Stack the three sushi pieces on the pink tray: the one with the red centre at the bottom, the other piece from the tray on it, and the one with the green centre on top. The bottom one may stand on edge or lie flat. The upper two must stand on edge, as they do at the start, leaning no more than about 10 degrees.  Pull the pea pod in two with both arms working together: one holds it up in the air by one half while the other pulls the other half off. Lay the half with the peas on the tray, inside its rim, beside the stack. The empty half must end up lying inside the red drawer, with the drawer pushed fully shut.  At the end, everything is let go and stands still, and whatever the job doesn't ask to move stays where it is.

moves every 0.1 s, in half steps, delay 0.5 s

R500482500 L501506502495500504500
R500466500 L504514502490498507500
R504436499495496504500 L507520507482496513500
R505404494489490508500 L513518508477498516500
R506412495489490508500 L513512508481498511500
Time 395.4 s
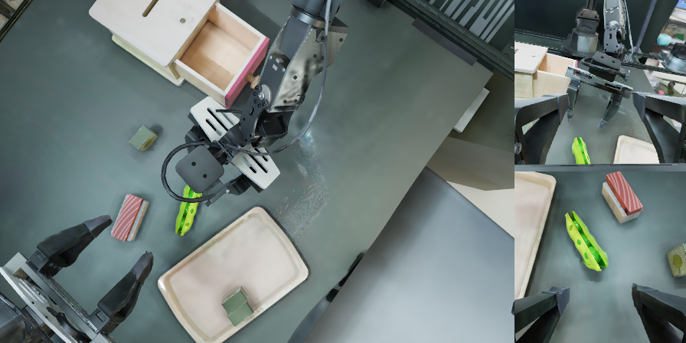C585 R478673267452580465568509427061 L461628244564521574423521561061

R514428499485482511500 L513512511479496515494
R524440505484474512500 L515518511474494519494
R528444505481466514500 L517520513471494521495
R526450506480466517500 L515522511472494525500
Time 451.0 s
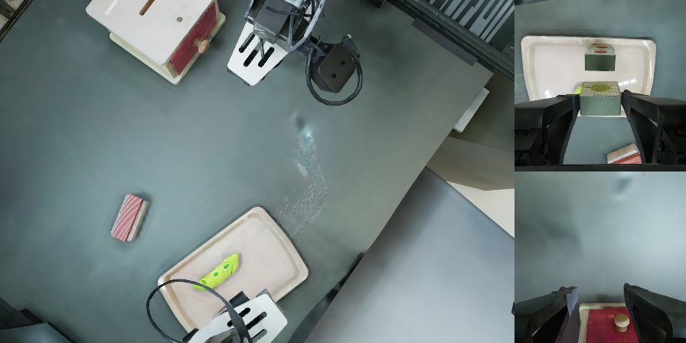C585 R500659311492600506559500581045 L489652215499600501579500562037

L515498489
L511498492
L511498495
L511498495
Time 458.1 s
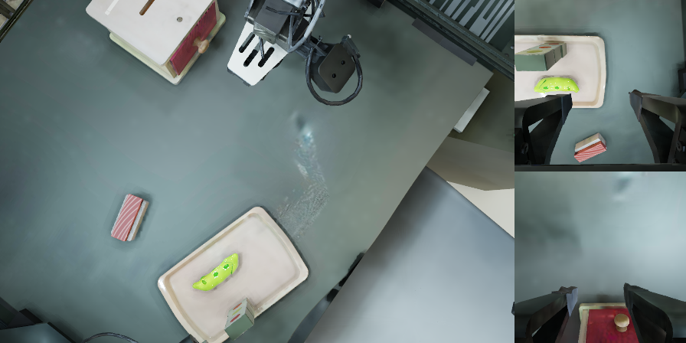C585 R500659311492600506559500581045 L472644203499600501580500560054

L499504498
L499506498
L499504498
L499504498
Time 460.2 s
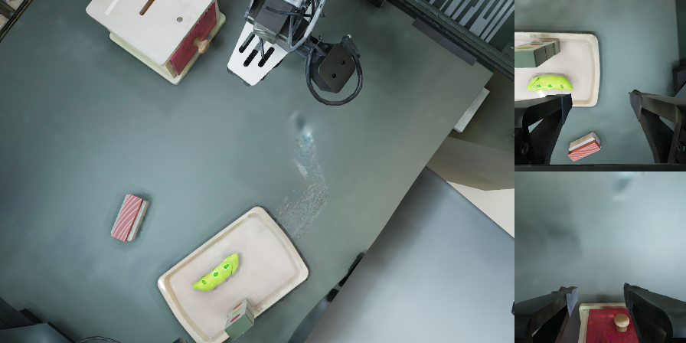C585 R500659311492600506559500581045 L469645202499600501579500561054

done
